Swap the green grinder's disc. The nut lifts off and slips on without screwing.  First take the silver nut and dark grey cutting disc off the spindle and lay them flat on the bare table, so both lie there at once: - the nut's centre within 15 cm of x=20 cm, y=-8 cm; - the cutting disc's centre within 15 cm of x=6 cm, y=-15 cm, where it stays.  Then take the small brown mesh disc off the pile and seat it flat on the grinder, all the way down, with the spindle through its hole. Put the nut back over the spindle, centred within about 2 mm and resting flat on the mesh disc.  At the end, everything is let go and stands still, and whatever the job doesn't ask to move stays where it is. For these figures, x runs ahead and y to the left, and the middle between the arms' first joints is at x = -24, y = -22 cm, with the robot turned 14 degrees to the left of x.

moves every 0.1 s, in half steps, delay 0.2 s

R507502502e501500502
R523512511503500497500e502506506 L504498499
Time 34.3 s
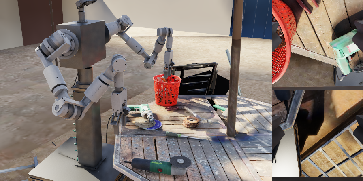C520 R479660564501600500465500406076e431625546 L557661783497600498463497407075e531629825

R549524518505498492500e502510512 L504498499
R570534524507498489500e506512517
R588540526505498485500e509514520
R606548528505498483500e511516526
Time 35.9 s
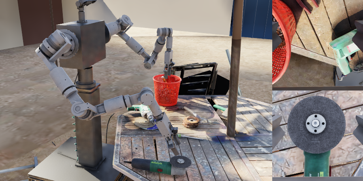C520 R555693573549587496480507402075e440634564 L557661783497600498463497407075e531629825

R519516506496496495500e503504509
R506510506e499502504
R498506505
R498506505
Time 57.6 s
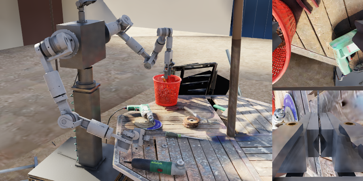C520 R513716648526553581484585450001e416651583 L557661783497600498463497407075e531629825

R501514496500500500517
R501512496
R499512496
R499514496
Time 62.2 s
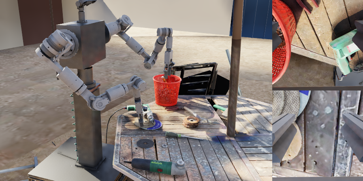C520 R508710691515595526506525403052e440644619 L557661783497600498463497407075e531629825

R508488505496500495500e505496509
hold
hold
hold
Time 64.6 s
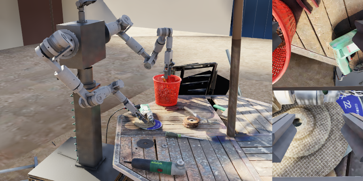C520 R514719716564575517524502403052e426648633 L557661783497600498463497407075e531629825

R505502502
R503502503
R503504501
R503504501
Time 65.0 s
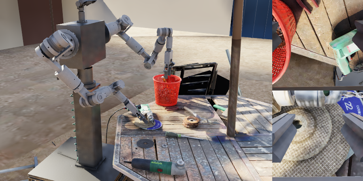C520 R515720717564575517524502403052e427647634 L557661783497600498463497407075e531629825

R503504501
R503502501
R503504501
hold
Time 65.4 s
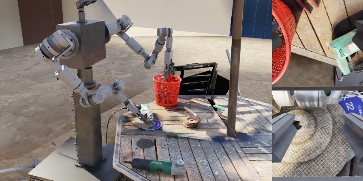C520 R516720717564575517524502403052e427647634 L557661783497600498463497407075e531629825

R501502502
R503502503
R503504501
hold
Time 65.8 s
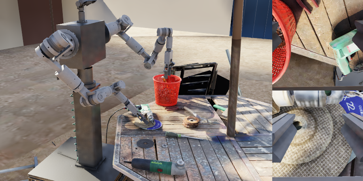C520 R516721717564575517524502403052e427647634 L557661783497600498463497407075e531629825

R503502501
hold
hold
hold
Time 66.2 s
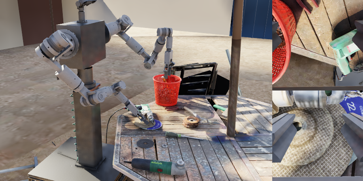C520 R517722717564575517524502403052e428646635 L557661783497600498463497407075e531629825

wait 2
R502504499
R506506500499502498500
R508506499
R507506502
R507508502
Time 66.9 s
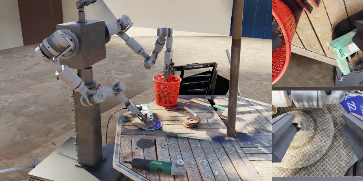C520 R518723717564575516523502403052e428646636 L557661783497600498463497407075e531629825

R509506501
R506506500
R502506499
R500508500497500499500e528490494
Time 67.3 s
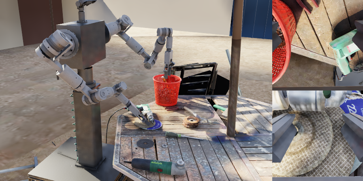C520 R520724717565574516523501403052e431645636 L557661783497600498463497407075e531629825

R498508501e534486494
R502502499497498499495
R500500500500500500495
R500500500500500500495
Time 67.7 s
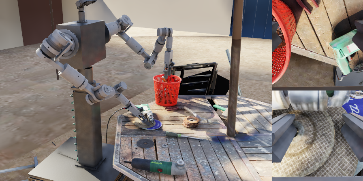C520 R520725718565574516523501403052e436643635 L557661783497600498463497407075e531629825

R500500500498500501495
R500500500500500500495e514494497
R502500499500500500495
R502500499500500500495
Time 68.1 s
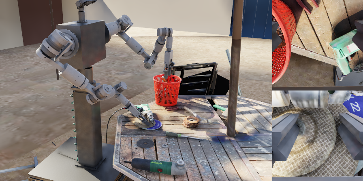C520 R519725718565574516523501403044e437642635 L557661783497600498463497407075e531629825

R500500500500500500495
R500500500500500500495
R498500494500500500509
R496500489
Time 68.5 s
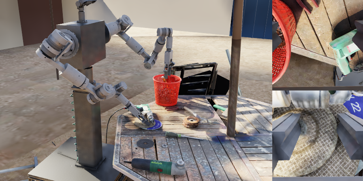C520 R519725718565574516523501403042e438642634 L557661783497600498463497407075e531629825

R489500487
R484498491e463520496
R484500491e451524501
R484502491
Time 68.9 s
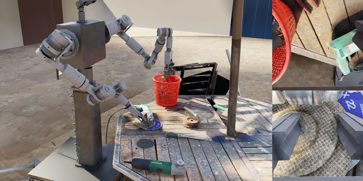C520 R518725716565574516523501403042e437643632 L557661783497600498463497407075e531629825

R487502494
R490500495
R489500493e469512503
R490500495e465512504
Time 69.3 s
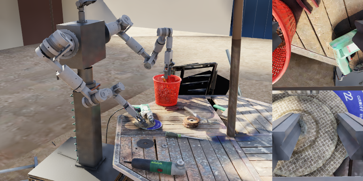C520 R515725715565574516523501403042e430646631 L557661783497600498463497407075e531629825

R492502496
R492496496
R490492495
R487492494
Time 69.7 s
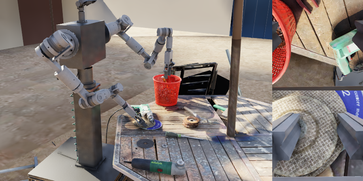C520 R513725714565574516523501403042e426648631 L557661783497600498463497407075e531629825

R487492494
R489492493e480508497
R489490493e478508497
R492496495
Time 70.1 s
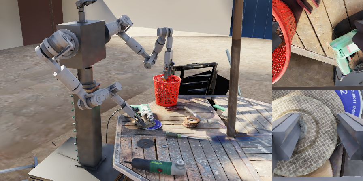C520 R511723713565574516523501403042e424649629 L557661783497600498463497407075e531629825

hold
hold
hold
hold
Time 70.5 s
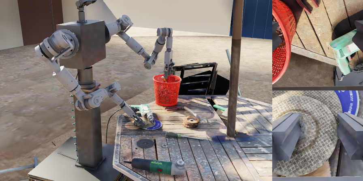C520 R510722712565574516523501403042e422650629 L557661783497600498463497407075e531629825

R501488497
R504476492
R505474490
R505474490
R503476490
R503476490
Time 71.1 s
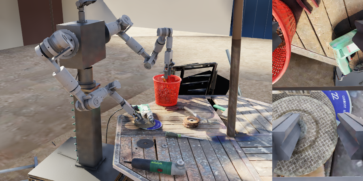C520 R510718710565574516523501403042e422651627 L557661783497600498463497407075e531629825

R505474490
R505474490
R503474490
R503474490
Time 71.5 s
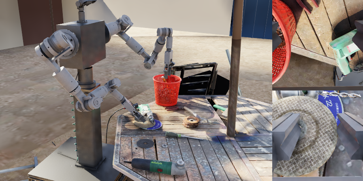C520 R511713708565574516523501403042e423651625 L557661783497600498463497407075e531629825

R505474490e521496488
R505474490e523494487
R507474489
R505474490
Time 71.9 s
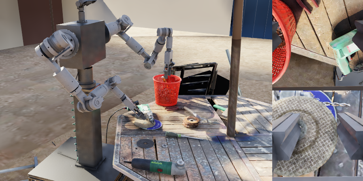C520 R512707706565574516523501403042e425650623 L557661783497600498463497407075e531629825

R503476490
R501486496
R499496498e511496496
Re510496498
